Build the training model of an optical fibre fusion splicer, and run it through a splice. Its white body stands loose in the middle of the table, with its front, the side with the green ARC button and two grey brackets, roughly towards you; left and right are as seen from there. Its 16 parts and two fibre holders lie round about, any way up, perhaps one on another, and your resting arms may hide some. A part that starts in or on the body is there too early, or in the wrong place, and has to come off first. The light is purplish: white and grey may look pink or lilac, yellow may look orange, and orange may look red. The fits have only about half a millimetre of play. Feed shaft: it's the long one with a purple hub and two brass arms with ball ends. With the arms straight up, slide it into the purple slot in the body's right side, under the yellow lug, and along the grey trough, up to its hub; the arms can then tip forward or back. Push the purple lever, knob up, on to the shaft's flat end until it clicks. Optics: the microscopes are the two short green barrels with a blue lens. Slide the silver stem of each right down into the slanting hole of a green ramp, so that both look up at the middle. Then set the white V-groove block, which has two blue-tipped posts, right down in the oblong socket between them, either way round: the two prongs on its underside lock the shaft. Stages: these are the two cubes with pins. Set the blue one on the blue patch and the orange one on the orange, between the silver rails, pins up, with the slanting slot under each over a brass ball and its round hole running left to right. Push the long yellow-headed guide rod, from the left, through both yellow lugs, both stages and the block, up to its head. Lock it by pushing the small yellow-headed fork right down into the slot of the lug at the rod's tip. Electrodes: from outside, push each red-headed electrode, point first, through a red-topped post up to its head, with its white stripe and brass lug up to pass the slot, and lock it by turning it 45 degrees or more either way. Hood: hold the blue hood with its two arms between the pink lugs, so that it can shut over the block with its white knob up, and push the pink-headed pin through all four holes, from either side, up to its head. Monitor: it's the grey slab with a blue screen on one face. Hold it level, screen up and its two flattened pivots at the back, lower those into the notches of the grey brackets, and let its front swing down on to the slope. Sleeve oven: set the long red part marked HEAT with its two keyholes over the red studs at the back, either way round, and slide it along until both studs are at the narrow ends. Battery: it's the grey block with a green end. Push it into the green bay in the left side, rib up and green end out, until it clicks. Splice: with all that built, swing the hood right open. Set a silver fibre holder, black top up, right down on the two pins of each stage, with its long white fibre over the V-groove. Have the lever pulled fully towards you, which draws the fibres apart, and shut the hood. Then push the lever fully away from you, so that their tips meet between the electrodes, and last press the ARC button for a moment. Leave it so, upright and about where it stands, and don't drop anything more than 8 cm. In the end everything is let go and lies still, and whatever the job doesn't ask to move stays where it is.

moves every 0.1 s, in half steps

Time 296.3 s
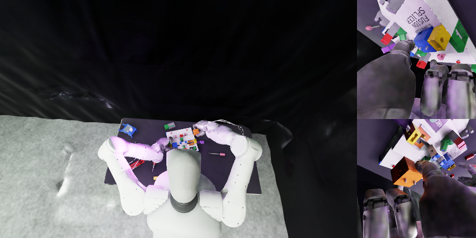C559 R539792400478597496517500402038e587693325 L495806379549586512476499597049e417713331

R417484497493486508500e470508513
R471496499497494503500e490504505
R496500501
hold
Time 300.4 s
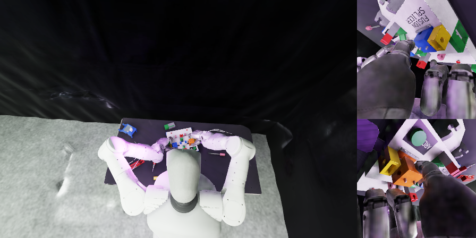C559 R535811388475597492522497402038e585703329 L495806379549586512476499597049e417713331

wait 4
R500502500
R499506502
R501508503
R500504500
R499504497
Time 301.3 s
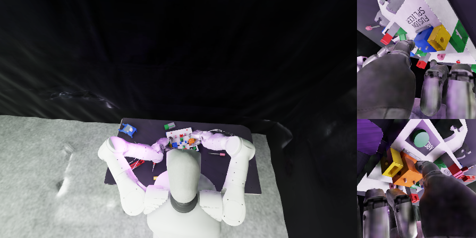C559 R535812389475597492521498402038e585704329 L495806379549586512476499597049e417713331

R498508499
R498508499
R498506499
R500506500
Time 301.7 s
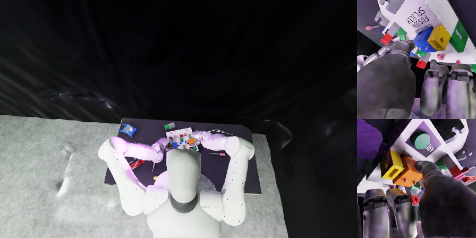C559 R535814389475597492521498402038e585705330 L495806379549586512476499597049e417713331

R500506500
R500506500
R501506498
R499506497
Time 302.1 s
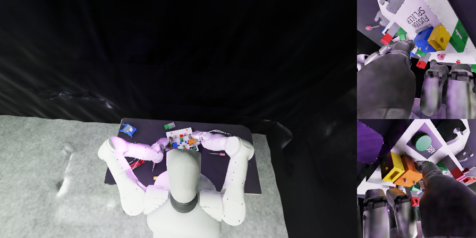C559 R535815389475597492522498402038e585706330 L495806379549586512476499597049e417713331

hold
hold
hold
hold
R500502500502500501517
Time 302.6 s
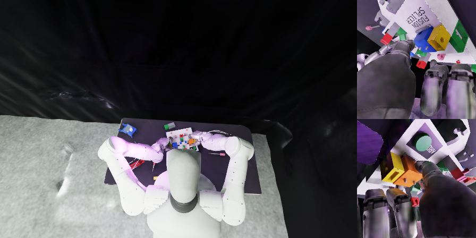C559 R535815389475597493522498402040e585706330 L495806379549586512476499597049e417713331

R500502500502500501517
R500500500500500500507
hold
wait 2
R504488501
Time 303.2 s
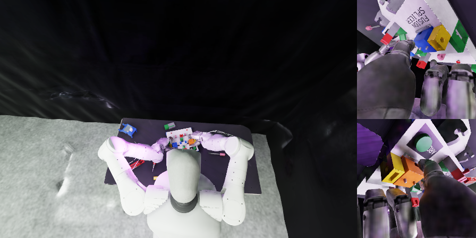C559 R535815389475597493522499402048e585706330 L495806379549586512476499597049e417713331

R506476500
R504484501
R504484501
R506478500
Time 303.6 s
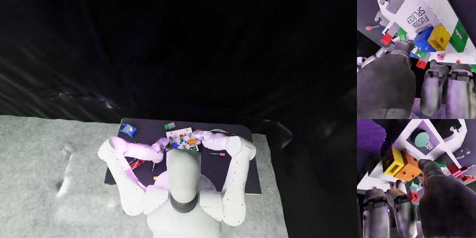C559 R536811389475597493522499402048e586702329 L495806379549586512476499597049e417713331

R508474503
R506476502
R504486501
hold
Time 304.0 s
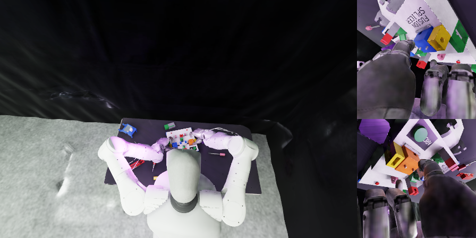C559 R537807390475597493522499402048e587700328 L495806379549586512476499597049e416713331

hold
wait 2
L489494502499498504500
L479488506497496509500
L476486509497494509500
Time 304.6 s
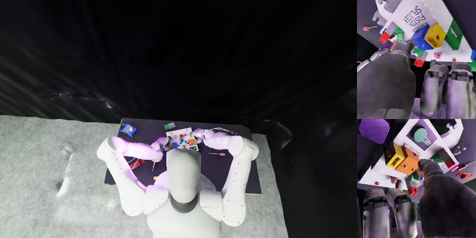C559 R537807389475597493522499402048e587700328 L493805380545588512475500597049e416710330

L476486509497496509500e518456504
L475488506497496509500e526450505
L490490505
L494498513499498502500
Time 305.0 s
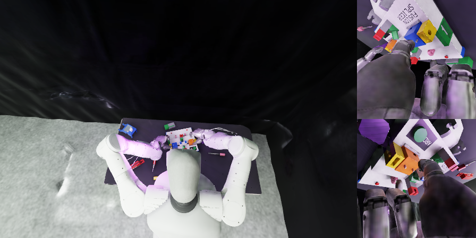C559 R537807389475597493522499402048e587700328 L489803381540591512472500596049e419703331

L492504523499498504500e526482511
L492506525499498504500e535478514
L494502525501500504500
L492504525501498504500
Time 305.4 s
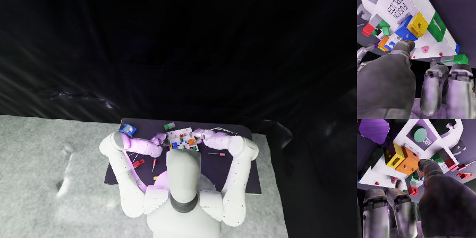C559 R537807389475597493522499402048e587700328 L487804387537592512471500596049e424701332

L492504525499498504500
L492504525497498503500e528486510
L492506525499498504500e534484512
L494506525
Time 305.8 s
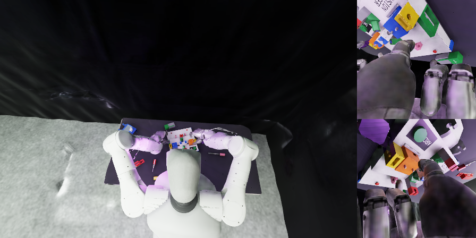C559 R537807389475597493522499402048e587700328 L485805392535593512469500595049e428699334

L494506525499500504500
L494506525
L496508524499498502500
L494508523499498504500e528498510
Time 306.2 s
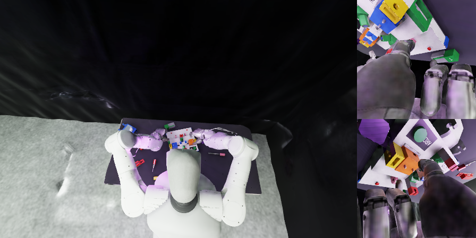C559 R537807389475597493522499402048e587700328 L483806398533594511468500595049e430701335

L494506523e528496510
L496506524499500502500
L494510523
L496508524499498502500
